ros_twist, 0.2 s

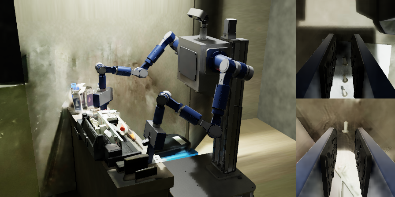R 546 -246 12, 0 -1 -100, -73 -69 0, 16. L 462 366 19, 21 -1 -98, -1 -100 1, 13. Camera 940 1678 841, -32 -88 -34, -94 34 0

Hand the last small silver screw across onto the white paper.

right_twist: {linear: {x: 0.000, y: 0.000, z: 0.000}, angular: {x: 0.01, y: -0.01, z: 0.00}}
right_gripper: {position: 0.008}
left_twist: {linear: {x: 0.000, y: 0.000, z: 0.000}, angular: {x: 0.00, y: 0.00, z: 0.00}}
left_gripper: {position: 0.012}
